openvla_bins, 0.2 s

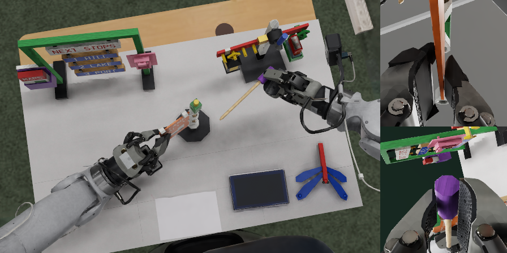R 162 -104 975, -79 -44 43, 30 34 89, 15. L -56 13 995, 79 -60 -17, -58 -80 12, 3. Camera 1186, 0 -17 -99

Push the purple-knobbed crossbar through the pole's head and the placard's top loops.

123 121 127 115 133 138 0 128 128 128 128 128 128 0
